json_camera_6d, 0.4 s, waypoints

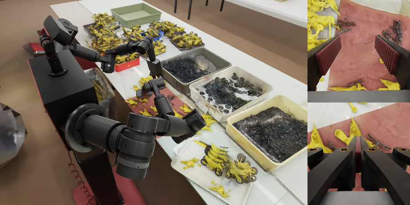R -82 -29 1375, -13 14 98, 98 -13 14, 0. L 39 -133 1410, 20 64 74, 70 43 -57, 58. Camera 956, 1 -73 -69
{"right": {"position": [-0.082, -0.029, 1.375], "rotation": [-0.146, -0.981, 0.125, 0.981, -0.128, 0.144], "gripper": 0.000}, "left": {"position": [0.039, -0.133, 1.410], "rotation": [0.684, -0.636, 0.358, 0.701, 0.435, -0.566], "gripper": 0.058}}

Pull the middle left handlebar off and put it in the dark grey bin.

{"right": {"position": [-0.081, -0.026, 1.375], "rotation": [-0.148, -0.980, 0.136, 0.981, -0.128, 0.145], "gripper": 0.000}, "left": {"position": [-0.048, -0.052, 1.390], "rotation": [0.665, -0.518, 0.538, 0.746, 0.461, -0.480], "gripper": 0.060}}
